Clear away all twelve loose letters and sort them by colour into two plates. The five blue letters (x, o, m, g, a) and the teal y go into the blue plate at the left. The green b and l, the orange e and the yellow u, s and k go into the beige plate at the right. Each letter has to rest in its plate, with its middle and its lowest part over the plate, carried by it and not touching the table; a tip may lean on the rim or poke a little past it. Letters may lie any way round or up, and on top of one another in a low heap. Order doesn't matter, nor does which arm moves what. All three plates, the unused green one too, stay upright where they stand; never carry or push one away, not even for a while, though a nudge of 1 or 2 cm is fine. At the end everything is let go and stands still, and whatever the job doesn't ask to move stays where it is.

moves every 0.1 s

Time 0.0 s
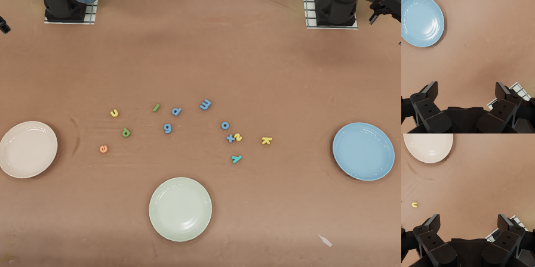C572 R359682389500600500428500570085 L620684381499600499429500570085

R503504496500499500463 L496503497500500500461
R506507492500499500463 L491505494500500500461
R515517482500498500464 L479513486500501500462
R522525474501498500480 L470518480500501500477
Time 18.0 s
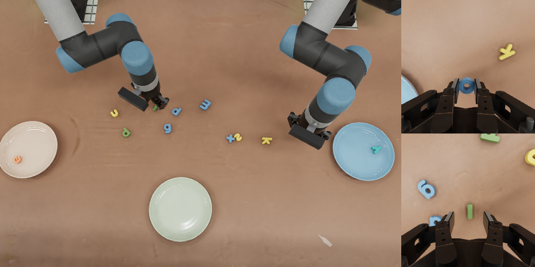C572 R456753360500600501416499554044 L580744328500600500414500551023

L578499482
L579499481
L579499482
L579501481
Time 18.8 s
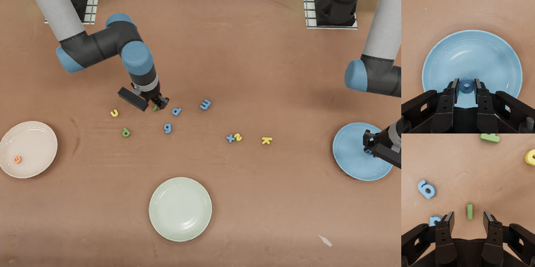C572 R456753360500600501416499554044 L633748316500600500414500551023

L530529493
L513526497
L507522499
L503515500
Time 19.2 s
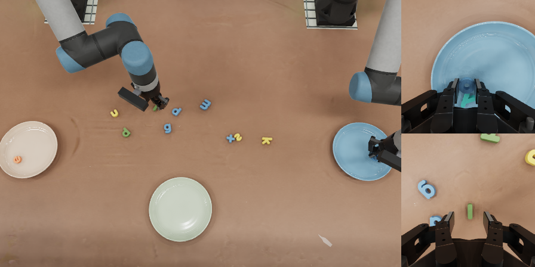C572 R456753360500600501416499554044 L638756314500600500414500551023

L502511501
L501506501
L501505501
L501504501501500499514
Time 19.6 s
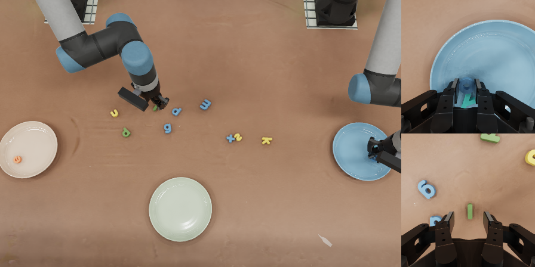C572 R456753360500600501416499554044 L639757314500600500414500551023

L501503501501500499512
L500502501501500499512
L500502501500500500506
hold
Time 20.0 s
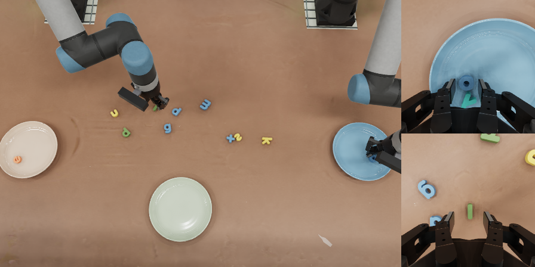C572 R456753360500600501416499554044 L639758314500600500414500551035

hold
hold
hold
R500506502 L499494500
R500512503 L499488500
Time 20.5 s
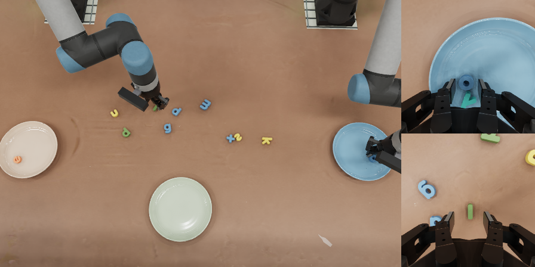C572 R456753360500600500416500554044 L639757314500600500414500551034

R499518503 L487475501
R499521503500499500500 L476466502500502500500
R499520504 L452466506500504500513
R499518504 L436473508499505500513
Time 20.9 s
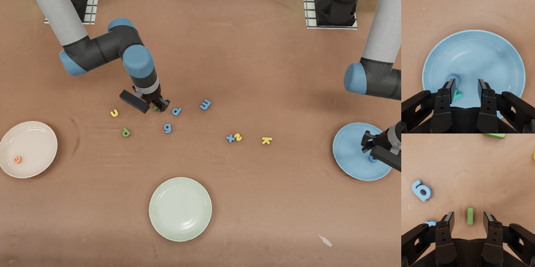C572 R455759360500600499416501554044 L628747316500600501416500554040

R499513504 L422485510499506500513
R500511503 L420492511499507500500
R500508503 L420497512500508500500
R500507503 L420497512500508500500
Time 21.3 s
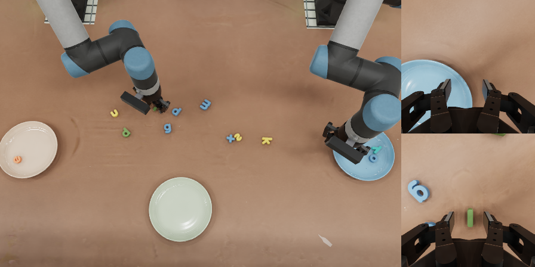C572 R456761361500600499416500554044 L599745320501600501421500561047

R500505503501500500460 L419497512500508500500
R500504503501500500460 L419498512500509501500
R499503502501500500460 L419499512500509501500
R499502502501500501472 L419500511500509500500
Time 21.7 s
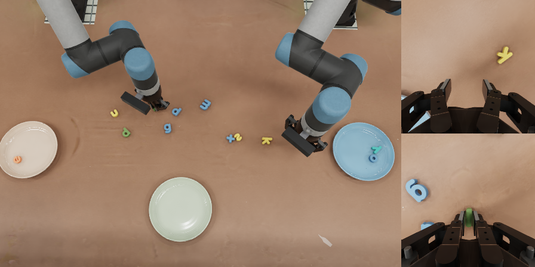C572 R456761361500600500416500554010 L570745324500600501428500570047

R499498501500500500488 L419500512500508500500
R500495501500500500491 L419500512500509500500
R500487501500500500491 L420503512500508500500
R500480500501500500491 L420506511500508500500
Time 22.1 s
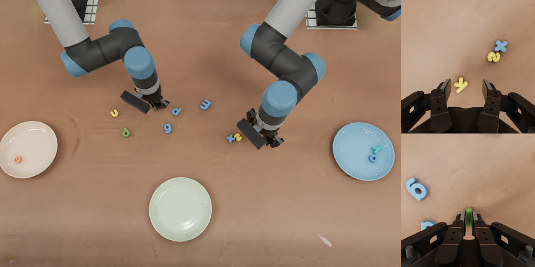C572 R455759362500600501416499554008 L540745329500600501436500577047

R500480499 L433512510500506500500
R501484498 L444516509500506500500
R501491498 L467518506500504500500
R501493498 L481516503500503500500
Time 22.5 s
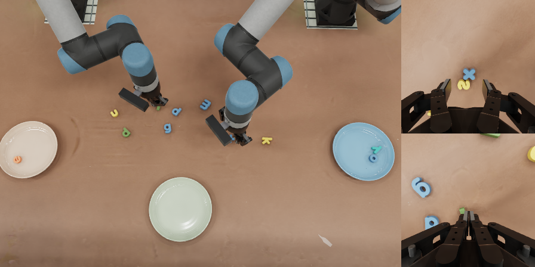C572 R455756362500600501416499554001 L523750331501600501441500581047

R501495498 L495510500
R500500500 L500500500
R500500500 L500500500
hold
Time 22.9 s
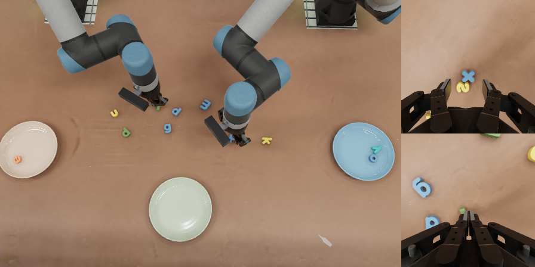C572 R455755362500600501416500554001 L522752331501600501442500581047

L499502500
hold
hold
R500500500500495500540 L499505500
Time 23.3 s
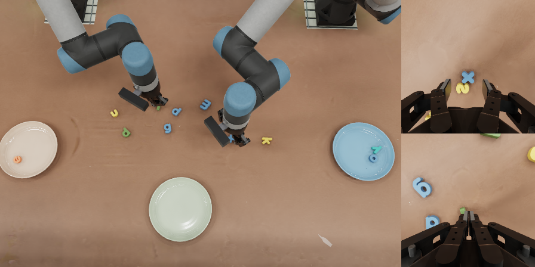C572 R455755362500600501416499554001 L522753331501600501442500581047

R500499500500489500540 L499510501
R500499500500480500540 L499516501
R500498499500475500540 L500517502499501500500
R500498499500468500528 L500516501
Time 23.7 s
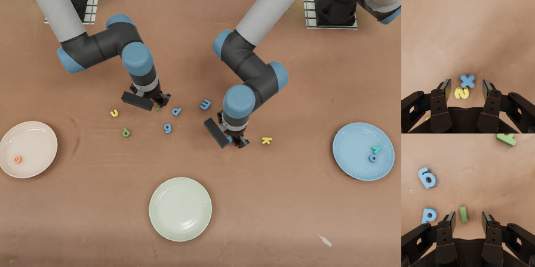C572 R455755362500600501405499530046 L521757332500600500442500582047

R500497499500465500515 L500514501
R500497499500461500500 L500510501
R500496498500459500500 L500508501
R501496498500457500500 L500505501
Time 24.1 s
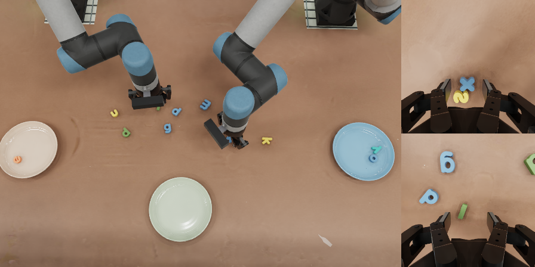C572 R455754361499600501402500481054 L521760332500600500442501582047

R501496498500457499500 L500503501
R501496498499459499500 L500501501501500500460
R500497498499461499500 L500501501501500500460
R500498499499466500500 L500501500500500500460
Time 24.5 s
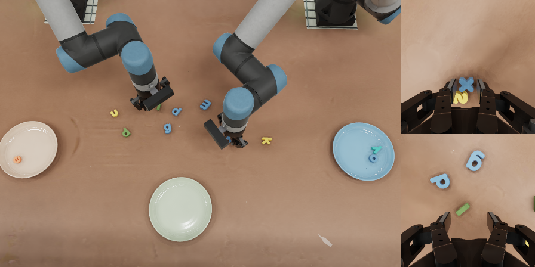C572 R456753361500600500420500440054 L521761332500600500443500582032

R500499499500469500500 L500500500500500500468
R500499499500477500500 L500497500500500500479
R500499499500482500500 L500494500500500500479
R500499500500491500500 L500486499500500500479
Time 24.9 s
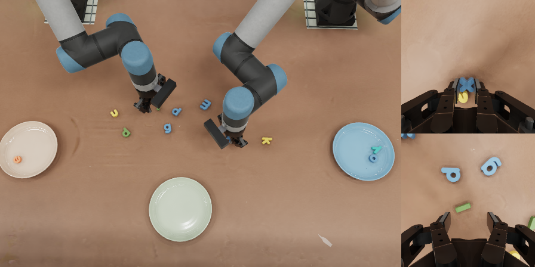C572 R456753361500600500445500417054 L521760332501600500443500582021

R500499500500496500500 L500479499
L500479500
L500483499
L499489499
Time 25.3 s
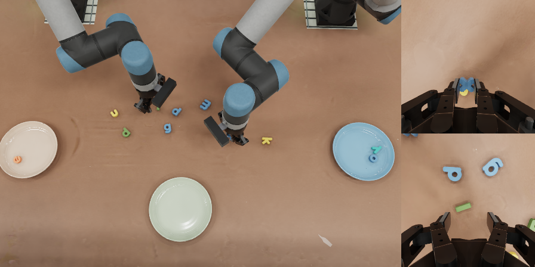C572 R456753361500600501446500416054 L522755332501600500443500582021

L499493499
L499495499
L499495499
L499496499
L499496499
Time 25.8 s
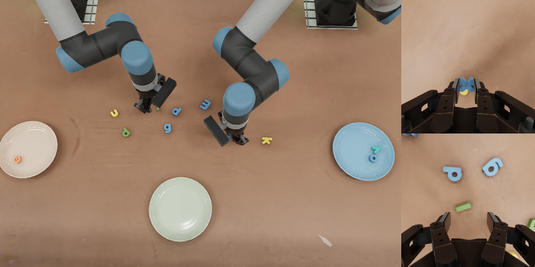C572 R456753361500600501446500416054 L521754332501600500443500582021

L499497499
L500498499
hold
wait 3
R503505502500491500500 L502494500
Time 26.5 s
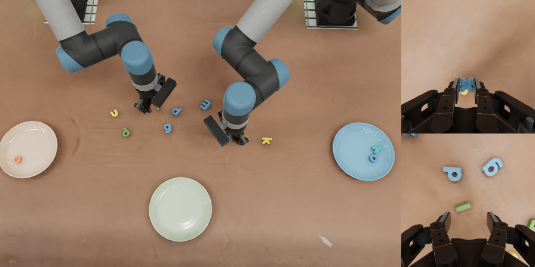C572 R456753361500600500446500416054 L521754332500600500443500582021

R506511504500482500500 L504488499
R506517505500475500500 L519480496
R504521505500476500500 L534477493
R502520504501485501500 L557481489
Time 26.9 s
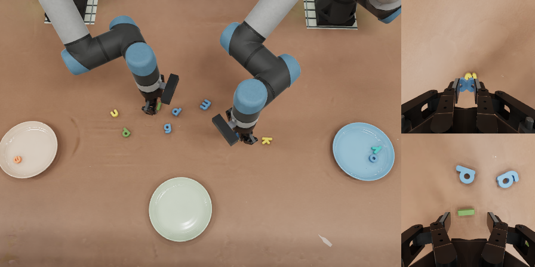C572 R458757361500600500470500405054 L527747330500600500443500582021

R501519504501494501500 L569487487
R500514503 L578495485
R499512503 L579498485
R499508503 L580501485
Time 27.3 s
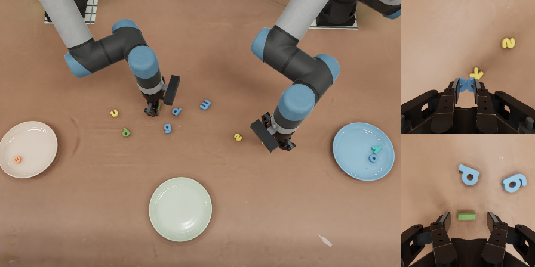C572 R458761362500600500475500403054 L557744324500600500443500582021

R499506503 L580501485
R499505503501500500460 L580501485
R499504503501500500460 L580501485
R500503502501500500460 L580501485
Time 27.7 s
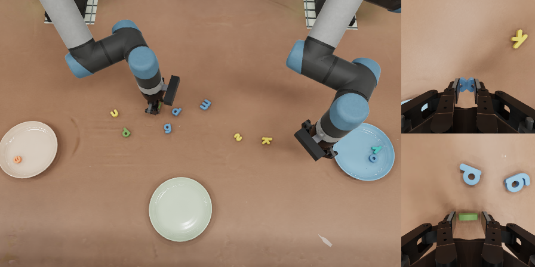C572 R458762362500600500475500403033 L586744318500600500443500582021

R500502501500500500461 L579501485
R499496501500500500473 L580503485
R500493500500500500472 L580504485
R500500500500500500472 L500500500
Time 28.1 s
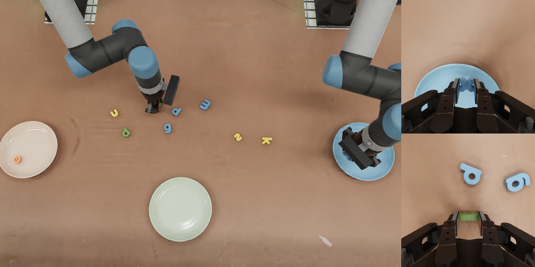C572 R458761362500600500475500403027 L613744313500600500442500582021

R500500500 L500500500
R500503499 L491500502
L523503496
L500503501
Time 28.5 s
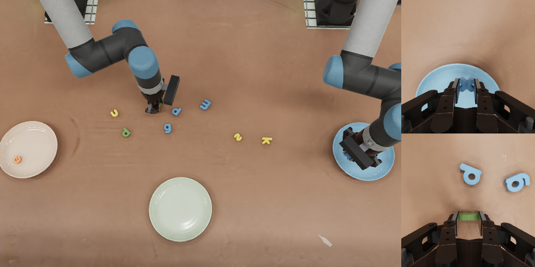C572 R458762362500600500475500403027 L612743313500600500443500582021

L500503501
L500503501
R500499500500500500514 L506503500
R500499500500500500512 L512503499
R500498500500500500512 L529502496
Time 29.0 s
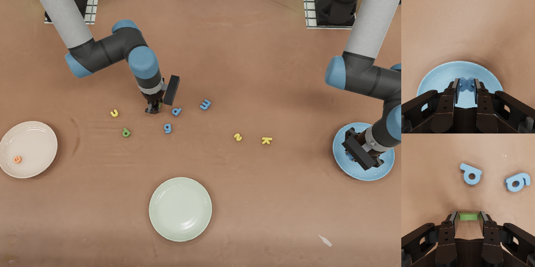C572 R458762362500600500475500403036 L615744313500600500443500582021

R500498500500500500507 L541502493
R500497500500506500500 L545512492
R500496500500513500500 L540522492
R500493500500524500500 L527531495
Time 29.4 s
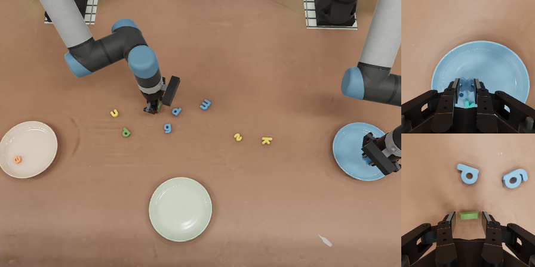C572 R458761363500600500465500406039 L629748310500600500443500582021

R501492499500530500500 L517534497
R501490499500538500500 L506529500
R501490498500542500500 L503523500
R501488499499546500490 L501514501
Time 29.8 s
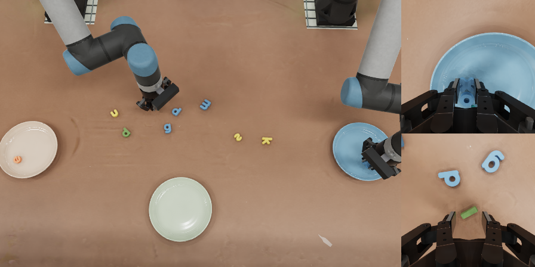C572 R458758363500600501426500433039 L632757309500600500443500582021

R501488499499547500490 L501511501
R501489499499546500491 L501507502
R501491499500545500500 L501505501
R501493499500541500500 L501503501501500500514
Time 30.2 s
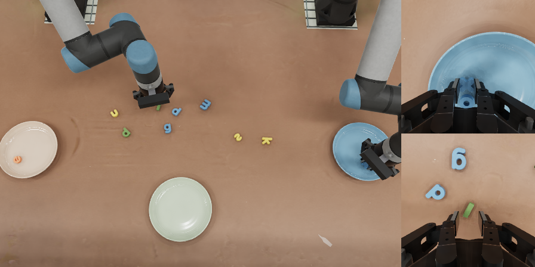C572 R458755363499600500401499485030 L632758309500600500443500582021

R501493499500537500500 L501502501501500500512
R501495499500528500500 L501502501501500500512
R501496499500522500500 L501502501500500500507
R501497499499511499500 L501502501
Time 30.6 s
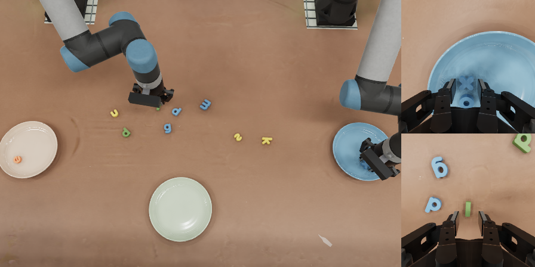C572 R458754363499600501402499520030 L632759309500600500443500582033

R501497499499505499500
R501498499
hold
hold
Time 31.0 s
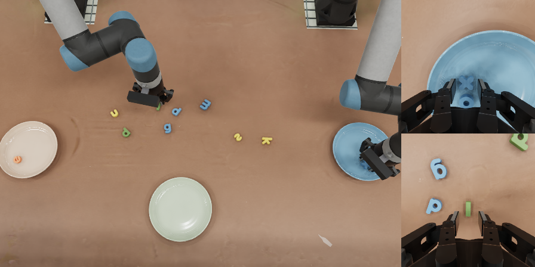C572 R458753363500600500402500522030 L632759310500600500443500582033

hold
R501505499 L500494500
R501511498500501500500 L500488500
R500517499 L500474499
R500519500500502500500 L500464499
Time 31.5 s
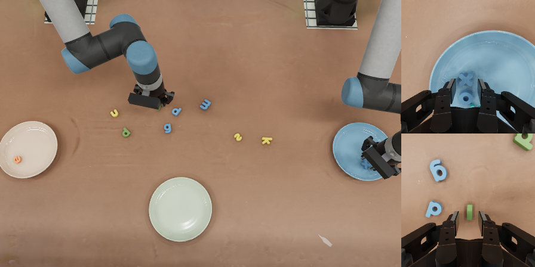C572 R458756362500600500403500523030 L632754310500600501443499582033

R499518501 L500465498
R499516501 L500473499
R499513502 L500486498
R499511502 L499492499
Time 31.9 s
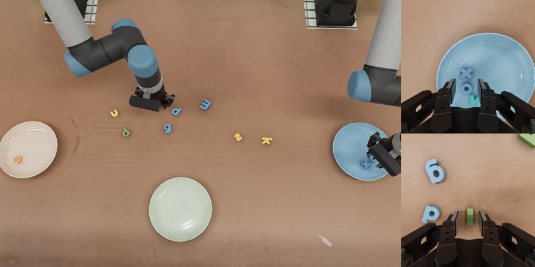C572 R458760362500600499403501524030 L632747310500600501443499582033

R499507502 L499496498
R499505502 L499496499
R499504502501500501470 L500496499
R499504502501500501470 L500497499
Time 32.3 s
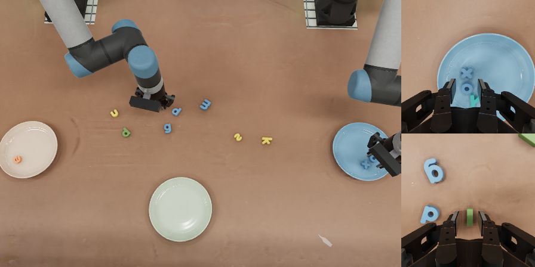C572 R458761362500600499403500524021 L632746310500600501443500582033

R499504502501500501471
R500502501501500500486
R500498501501500500491
R500495501501500500491
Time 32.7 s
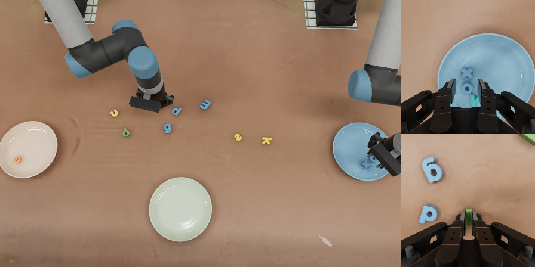C572 R458761362500600500403500524008 L632746310500600500443500582033

R500487501500500500491
R500481500
R500481499
R501485499
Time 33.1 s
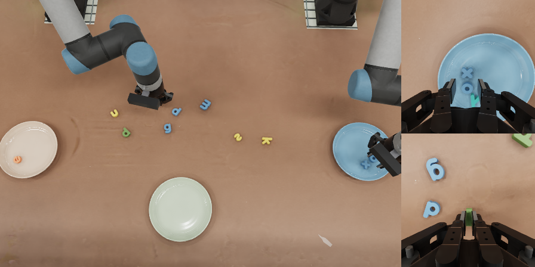C572 R458756363500600501403500524008 L632746309500600500443500582033

R501491498
R501494498
R501497499
R501497499
R501497499
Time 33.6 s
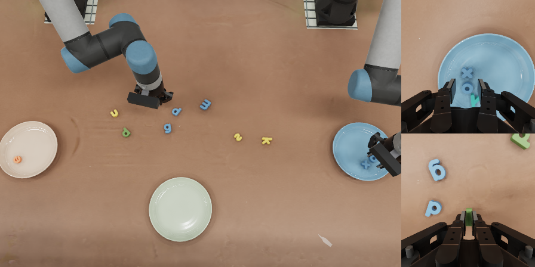C572 R458755362500600500403500524008 L632746309500600500443500582033

hold
hold
hold
hold
R498494499 L494499502500500500514
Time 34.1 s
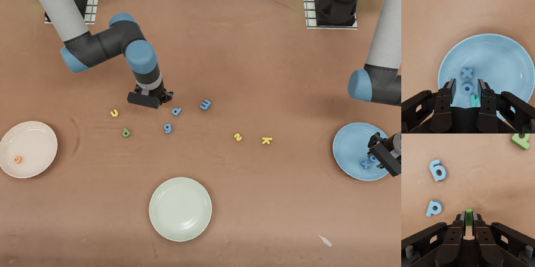C572 R458754362500600500403500524008 L632746309500600500443500582034

R497488499 L488497504500499500514
R482479494 L472497508500498500514
R469475489 L461498512
R446478481 L442500518500497500500
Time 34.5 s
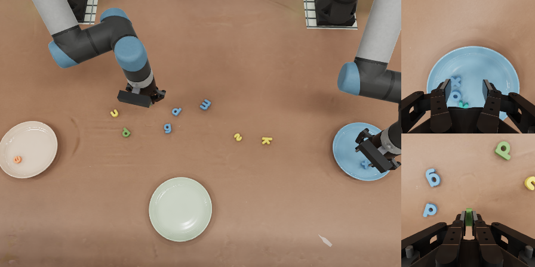C572 R451747359500600500403500524008 L621744312500600500441500581048

R434485478 L433500522501497500500
R424494475 L425501524501496500500
R423498475 L425501524501496500500
R422501475 L424502524500496500500
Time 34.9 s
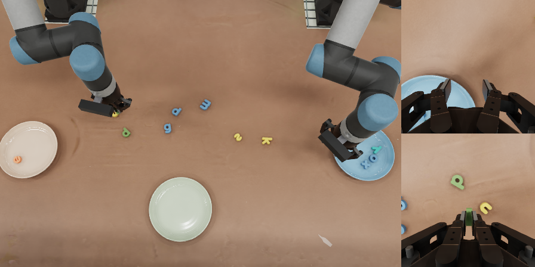C572 R424744350500600500403500524008 L595744320500600500437500578048

R422501475 L424502524500495500500
R422501475 L424502524500495500500
R422502475 L424501524500495499500
R422502476 L424502524500495499500
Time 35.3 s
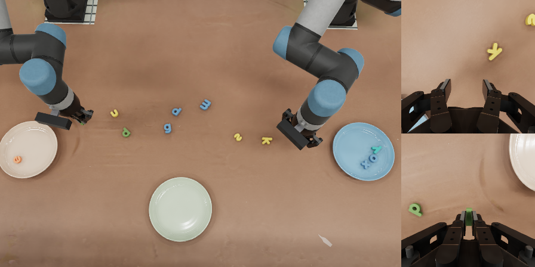C572 R396744341500600500403500524008 L567744329500600500432500574048

R423502475 L424503524500495499500
R422502475 L424504524501495500500
R422503474 L424503524501495500500
R422505475 L424504524501495500500
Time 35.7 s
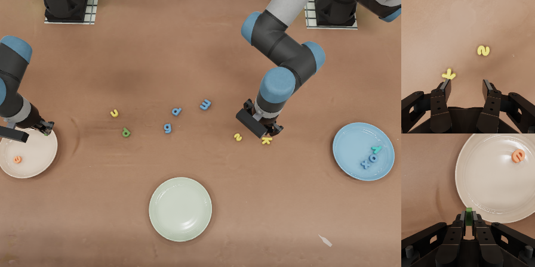C572 R371743332500600500403500524008 L542743336500600500428500570048

R423506475 L425504524500495499500
R430516477 L425505524501495499500
R437524479 L425505524501495499500
R457532486 L424505524501495499500
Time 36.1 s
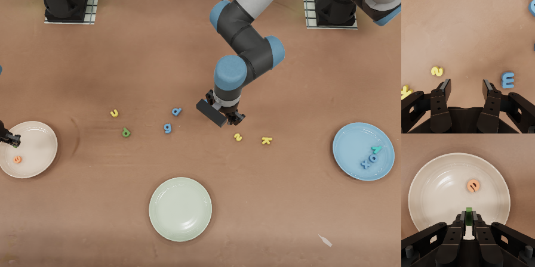C572 R343748323500600500403500524008 L511743345500600500423500564048

R471533492 L424505524500496499500
R488529497 L425508523500496499500
R493524499 L427511523500497500500
R498516500 L439517519501497499500
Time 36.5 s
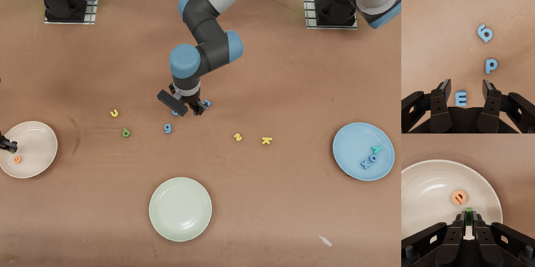C572 R338757321500600500403500524008 L484745353499600500421500561048

R498512501 L450522517501498499500
R499508502 L471523510501498499500
R499506502 L485522507
R500505502501500500514 L497515502
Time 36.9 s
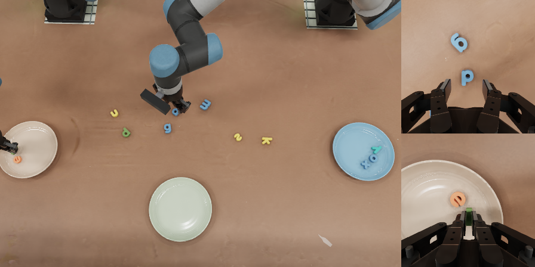C572 R338758321500600499403500524008 L473750357499600500419499559048

R500505502501500500512 L499510502
R500505502501500500512 L501506502
R500504502 L501506502
R500503501 L501506502
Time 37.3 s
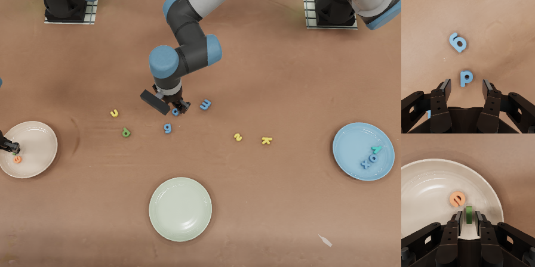C572 R338759321500600500403500524020 L473751357500600500419500559048

R500502501 L500504501
L500502501
hold
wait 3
R500494501 L501506500
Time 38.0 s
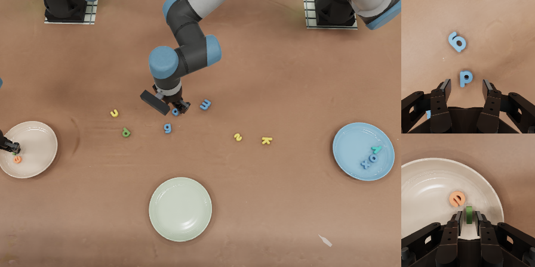C572 R338759321500600500403500524020 L473752357500600501419500559048

R501487501 L501512500
R510473505500503500500 L501517499
R519463507500505500500 L501518499500499500500
R541463516499509500527 L501516499
